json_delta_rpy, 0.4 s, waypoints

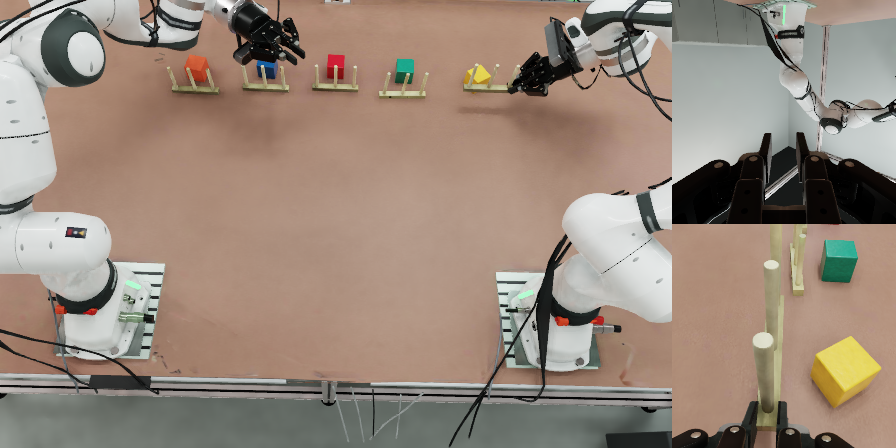R 579 -482 91, 1 69 -73, 100 -2 0, 17. L 479 88 299, -66 -75 1, 75 -66 1, 24. Camera -315 0 1169, 40 -1 -91, 2 -100 2

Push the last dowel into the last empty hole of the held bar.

{"right": {"position": {"x": 15.9, "y": 8.3, "z": -54.0}, "rotation": {"roll": 0.5, "pitch": -0.3, "yaw": 1.6}, "grip": 0.00}, "left": {"position": {"x": 2.6, "y": -0.1, "z": -1.5}, "rotation": {"roll": 0.1, "pitch": -0.6, "yaw": 0.6}}}
